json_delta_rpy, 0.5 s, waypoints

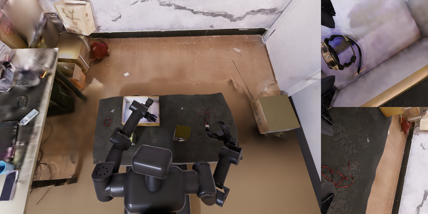R 377 -438 173, 75 33 -58, 41 -91 1, 82. L 481 46 32, 3 -26 -96, -57 -80 20, 82. Camera 62 -24 1437, 35 -2 -94, -3 -100 1

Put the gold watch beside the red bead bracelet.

{"left": {"position": {"x": 0.5, "y": -2.3, "z": -10.2}, "rotation": {"roll": 0.1, "pitch": -0.1, "yaw": -0.1}}}
